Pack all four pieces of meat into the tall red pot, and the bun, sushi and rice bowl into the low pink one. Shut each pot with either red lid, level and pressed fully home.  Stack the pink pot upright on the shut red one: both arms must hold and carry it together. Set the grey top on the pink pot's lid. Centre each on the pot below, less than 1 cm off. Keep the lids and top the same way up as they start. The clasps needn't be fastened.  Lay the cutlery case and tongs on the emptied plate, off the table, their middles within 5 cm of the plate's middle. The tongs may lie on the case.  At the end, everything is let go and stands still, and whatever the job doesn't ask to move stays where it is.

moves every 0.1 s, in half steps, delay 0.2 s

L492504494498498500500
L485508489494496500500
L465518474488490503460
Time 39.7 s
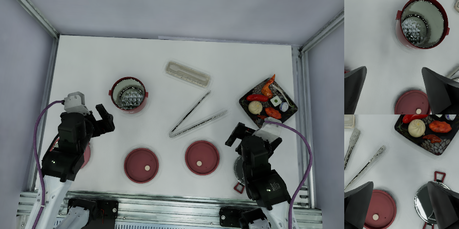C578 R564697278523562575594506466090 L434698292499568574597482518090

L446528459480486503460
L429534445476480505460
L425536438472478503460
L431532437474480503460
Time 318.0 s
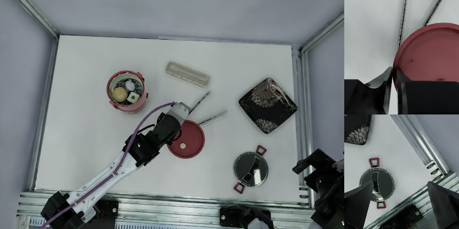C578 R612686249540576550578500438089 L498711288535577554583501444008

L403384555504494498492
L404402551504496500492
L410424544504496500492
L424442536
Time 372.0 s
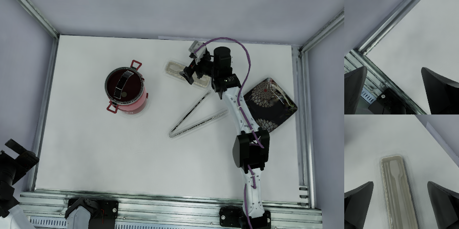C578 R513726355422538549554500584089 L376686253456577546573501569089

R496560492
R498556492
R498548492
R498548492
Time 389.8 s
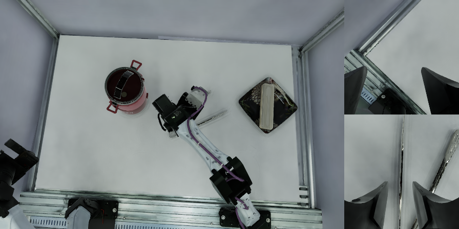C578 R519732310549567556577498436041 L376686253456577546573501569089

R502540498
R502538498
R502532496
R502524496
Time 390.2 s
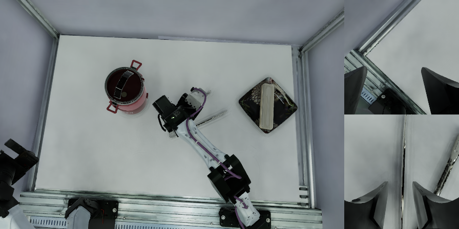C578 R519737310549567556576499435041 L376686253456577546573501569089

R502524496500502498500
R504526494496502500500
R504528494494500502500
R504524492494500500500
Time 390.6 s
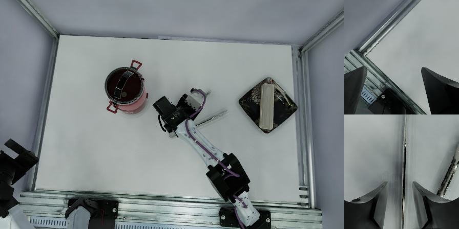C578 R519739310549567556576499435041 L376686253456577546573501569089

R504520492
R500516492
R502516492
R502516492494500500500
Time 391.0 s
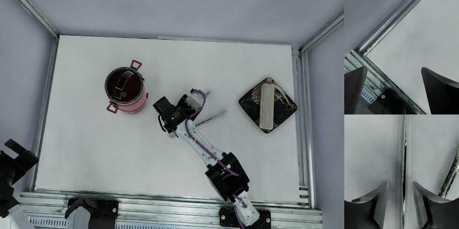C578 R519741310549567556576499435041 L376686253456577546573501569089

R502514492
R502514492
R502514492
R502514492
R502514492
R502514492
R502510494
R502506494
R502504494
R502504494
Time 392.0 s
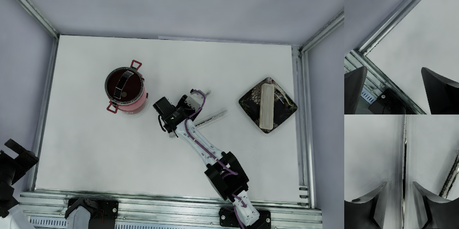C578 R518742310548568556576499435041 L376686253456577546573501569089

R502504494
R502504494
R502504494
R502502496
R504502496
R504502496
R502502496
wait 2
R502500498498500500460
R502500498498500500460
R502500498498500500473
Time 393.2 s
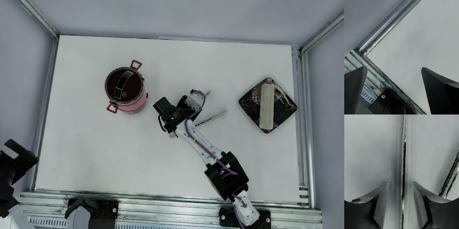C578 R518743310548568555576499435034 L376686253456577546573501569089

R502500498500500500495
R502500498500500500495
R500500498498498500495
hold
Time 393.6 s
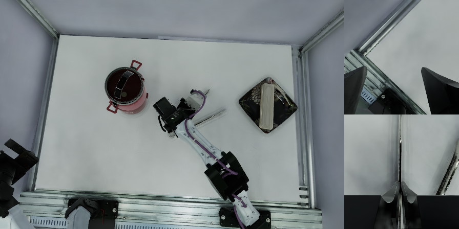C578 R518743310548568555576499435005 L376686253456577546573501569089

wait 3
R500494498
R500488498
R500470498
R500454498
R512430501500502500495
R522406505
R549388516504508502495
R571372525508512502495
R588372530510514504495
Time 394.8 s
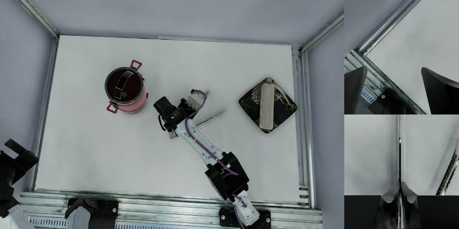C578 R520741308549570552576495435005 L376686253456577546573501569089

R592380532512514503495
R587396526512512501495
R587414522510512500495
R589428518508512500495
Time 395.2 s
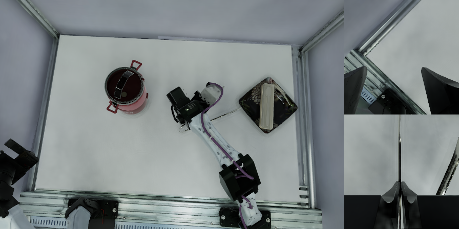C578 R533730312553570548570497428005 L376686253456577546573501569089

R591436516506512498495
R597444515504512498495
R597446515506512498495
R595450515506512500495
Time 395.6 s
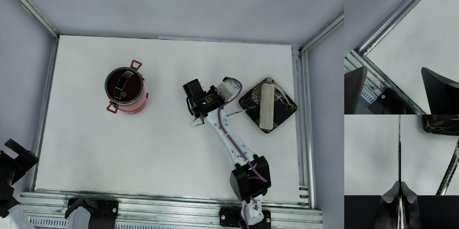C578 R546726315556570544564497423005 L376686253456577546573501569089

R593452517508512500495
R591452526512512499495
R591454528514512499495
R591458528514512499495
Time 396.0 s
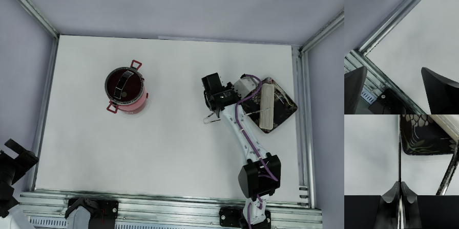C578 R561725317560571536557493418005 L376686253456577546573501569089

R592460530514512499495
R594462529514512499495
R563462525514508497495
R563468527514508497495
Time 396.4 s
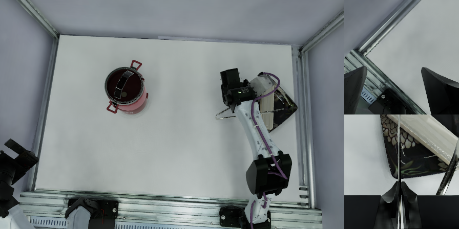C578 R576726319563571531550494413005 L376686253456577546573501569089

R566474531512508497495
R580480534512510497495
R590490538512512497495
R590498540512512497495
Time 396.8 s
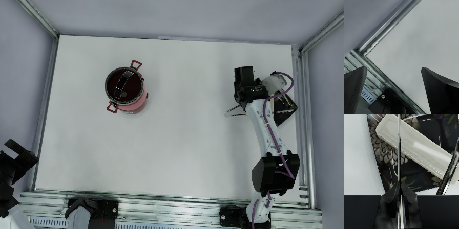C578 R586725320565571528545495411005 L376686253456577546573501569089

R574498540510510496495
R550500540512506495495
R536496538512504495495
R528494533514502495495
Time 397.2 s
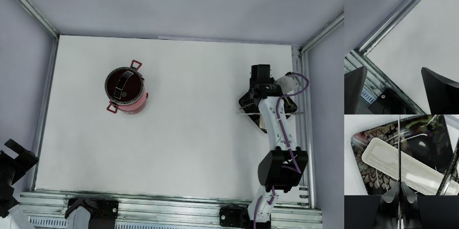C578 R599729321567571522537494407005 L376686253456577546573501569089

R524492531512500495495
R517492529512500495495
R517498523510500496495
R515502519508500496495
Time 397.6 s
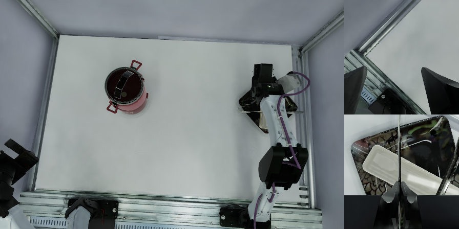C578 R602732324567571523537495407005 L376686253456577546573501569089

R511504517508500496495
R511506513506500496495
R511508511506500498495
R511504511506500498495
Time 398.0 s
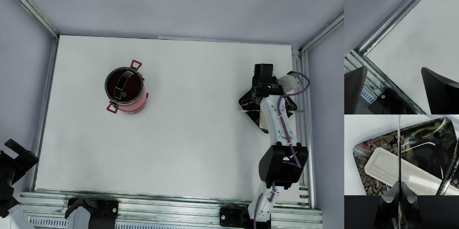C578 R602733325567570524537497407005 L376686253456577546573501569089

R511500511506500496495
R511498511506502496495
R510496509
R510496509
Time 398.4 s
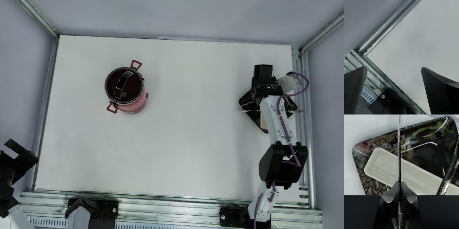C578 R602734325567570525537497407005 L376686253456577546573501569089

R510496509
R510496509
R510496509
R510496509
R510496509
R510496508
R508494504
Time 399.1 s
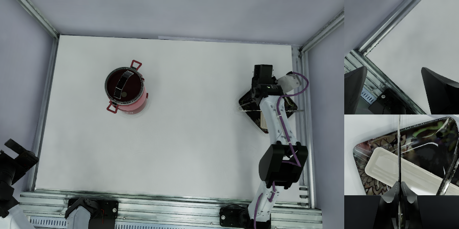C578 R602734325567570525537498407005 L376686253456577546573501569089

R506494502
R506494500
R504494500
R504494500
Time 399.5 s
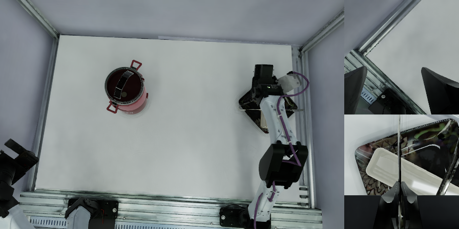C578 R603734326567570526537499407005 L376686253456577546573501569089

R504494500
R504494500
R504494500
R504494500
R504494500
R504494500
R502494500
R502496500
R500496500
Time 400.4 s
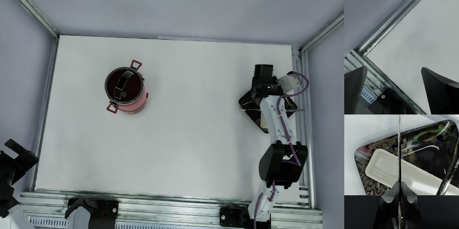C578 R603734326568569525536498407005 L376686253456577546573501569089

R500496500
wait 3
R500496500
hold
hold
R500496500500500500521
R500496500500500500521
R500496500500500502519
hold
